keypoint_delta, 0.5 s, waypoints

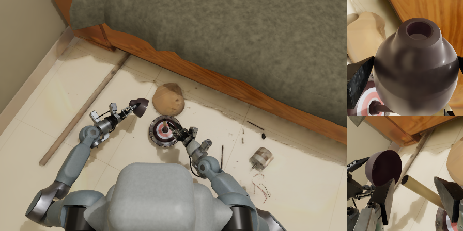R -4 1221 391, -58 24 78, 66 71 27, 49. L -191 1228 490, 68 35 65, 47 -88 -2, 91. Camera 1484, 0 94 33, 100 0 0

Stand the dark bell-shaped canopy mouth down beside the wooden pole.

R497529472491558479524487517 L448567521494591471464481524
